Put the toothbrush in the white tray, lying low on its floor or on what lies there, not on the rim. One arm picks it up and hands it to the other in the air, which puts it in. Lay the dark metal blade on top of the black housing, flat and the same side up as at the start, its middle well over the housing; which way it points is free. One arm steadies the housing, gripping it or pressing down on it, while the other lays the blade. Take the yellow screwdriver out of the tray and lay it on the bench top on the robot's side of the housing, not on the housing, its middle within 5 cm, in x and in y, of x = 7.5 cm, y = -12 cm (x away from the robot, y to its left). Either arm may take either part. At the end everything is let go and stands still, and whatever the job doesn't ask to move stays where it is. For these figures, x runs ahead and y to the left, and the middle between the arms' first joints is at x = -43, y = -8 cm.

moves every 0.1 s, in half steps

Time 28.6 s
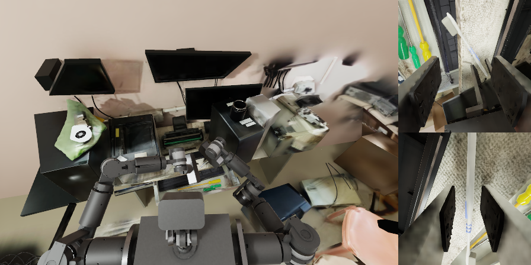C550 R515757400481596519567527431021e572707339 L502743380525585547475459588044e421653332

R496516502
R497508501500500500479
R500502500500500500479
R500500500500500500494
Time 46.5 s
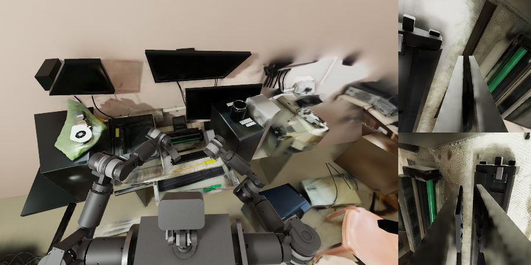C550 R517740419486587548525550417008e572703341 L459748413495591540438465571000e429652329

L492502549509500505500e526540503
L498500527505500503500e515522502
L501500510e506510501
hold
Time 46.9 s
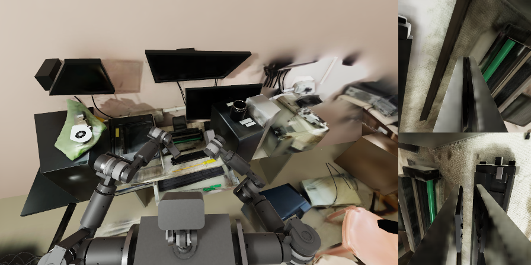C550 R517740419486587548525550417008e572703341 L459748419493590543439462569000e432657329

hold
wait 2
L501508505502504501500
L503516511503508502500
L504520514505510503500
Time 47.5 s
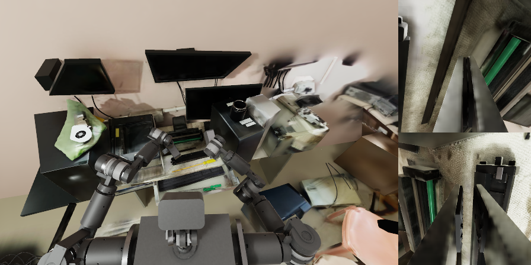C550 R517740419486587548525550417008e572703341 L460751420494589545442461571000e432659330

L504522514505510503500
L501522514503506502500e485524514
L500522512502504501500e484530516
L498522511
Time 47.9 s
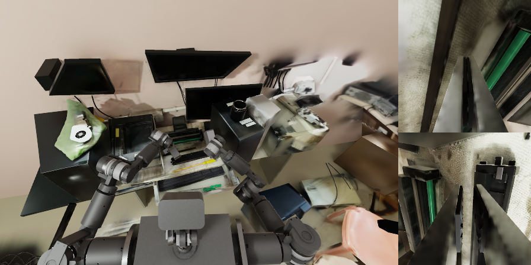C550 R517740419486587548525550417008e572703341 L460755423495588547446458573000e431663332

L499522509
L499518506
L499514502
L502506492
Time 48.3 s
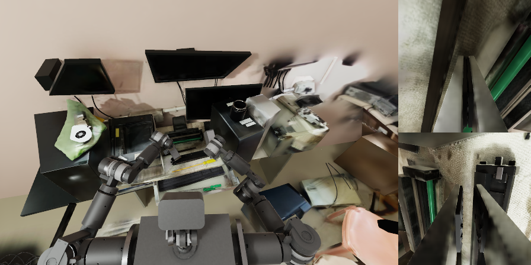C550 R517740419486587548525550417008e572703341 L460758423495588547446458573000e430666333

L505502484
L506498482e488484500
L506498482e485486503
L515480495498506492514
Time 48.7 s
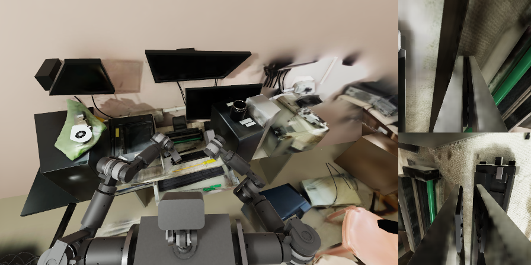C550 R517740419486587548525550417008e572703341 L462758419496588546447459574004e428663333

L529466503492510482508
L534466506490512473500
L536472505489512471500
L537478503489512471512
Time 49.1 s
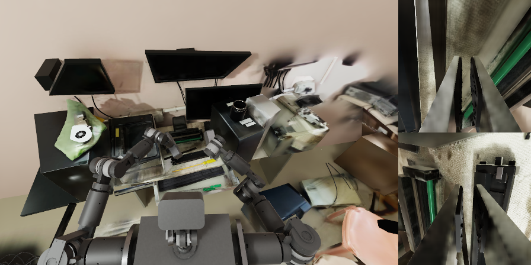C550 R517740419486587548525550417008e572703341 L469751421517590540448474581010e419663336

L538478502488514472512
L537478501488514472510
L539478500489512471507
L521488500493506484500
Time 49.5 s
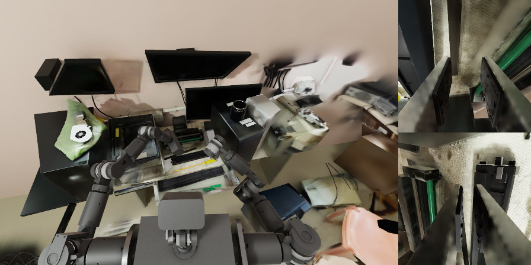C550 R517740419486587548525550417008e572703341 L477746421537587531453490587024e414671339

L505500499
hold
hold
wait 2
L520502502509508505500e509490496
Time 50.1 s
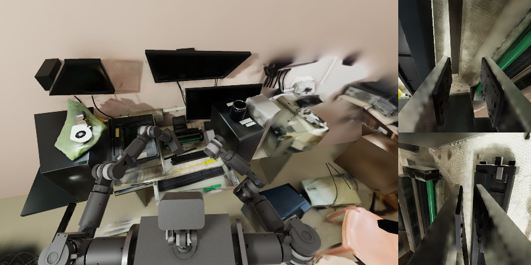C550 R517740419486587548525550417008e572703341 L478747421538587530454490588024e416672338

L559508506529528517500e542482487
L582510506543542525500e561478478
L564506505536534521500e552484479
L527500504517514510500e524492491
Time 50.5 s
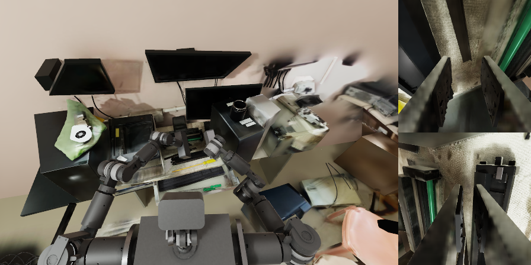C550 R517740419486587548525550417008e572703341 L491749422534584542478464591024e425669335

L503498502
hold
hold
hold
